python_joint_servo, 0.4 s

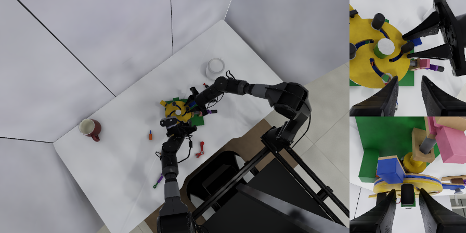R joints 20 113 -67 64 40 74, 372 -54 110, 18 67 -72, -97 26 0, 31. L joints -31 101 -56 -74 26 52, 321 7 142, 27 -67 -69, -42 -73 55, 32. Camera 240 140 1022, 15 -12 -98, -63 -78 0
right.servo_j([0.346, 1.976, -1.165, 1.111, 0.691, 1.300])
right.gripper.move(0.031)
left.servo_j([-0.549, 1.771, -0.976, -1.287, 0.456, 0.905])
left.gripper.move(0.032)

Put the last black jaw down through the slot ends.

right.servo_j([0.291, 1.894, -1.143, 1.039, 0.746, 1.325])
right.gripper.move(0.032)
